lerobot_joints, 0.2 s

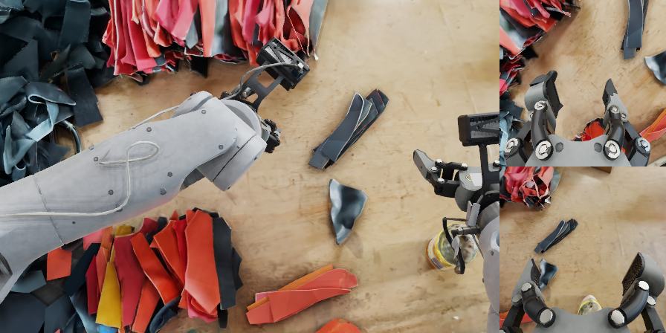R joints -88 -80 92 -125 -76 -3 63, 462 -237 205, 81 14 -57, 16 -99 -2, 121. L joints 14 -63 -5 -88 26 22 -56, 515 50 150, 45 -20 -87, -62 -77 -14, 61. Camera 191 50 1025, 27 1 -96, 4 -100 0
{"right_j1.pos": -88.4, "right_j2.pos": -80.1, "right_j3.pos": 92.5, "right_j4.pos": -125.4, "right_j5.pos": -76.5, "right_j6.pos": -3.4, "right_j7.pos": 63.0, "right_grip.pos": 100, "left_j1.pos": 14.3, "left_j2.pos": -63.1, "left_j3.pos": -4.8, "left_j4.pos": -87.9, "left_j5.pos": 25.7, "left_j6.pos": 22.4, "left_j7.pos": -56.2, "left_grip.pos": 51}

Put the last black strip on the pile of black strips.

{"done": true}
